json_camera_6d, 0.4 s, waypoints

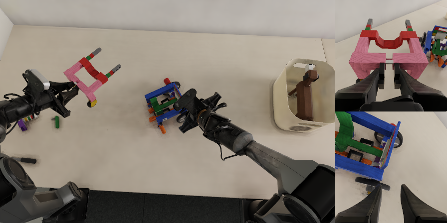R 89 -13 817, -15 -24 96, 72 -69 -6, 26. L -302 -71 755, 58 -39 72, 73 64 -24, 28. Camera 878, 0 -37 -93
{"right": {"position": [0.089, -0.013, 0.817], "rotation": [-0.679, -0.680, -0.278, 0.719, -0.693, -0.062], "gripper": 0.026}, "left": {"position": [-0.302, -0.071, 0.755], "rotation": [0.362, -0.664, -0.654, 0.732, 0.637, -0.242], "gripper": 0.028}}

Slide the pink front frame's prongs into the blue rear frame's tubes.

{"right": {"position": [0.071, -0.034, 0.816], "rotation": [-0.563, -0.757, -0.331, 0.802, -0.597, 0.001], "gripper": 0.025}, "left": {"position": [-0.301, -0.070, 0.755], "rotation": [0.359, -0.665, -0.654, 0.731, 0.637, -0.247], "gripper": 0.000}}
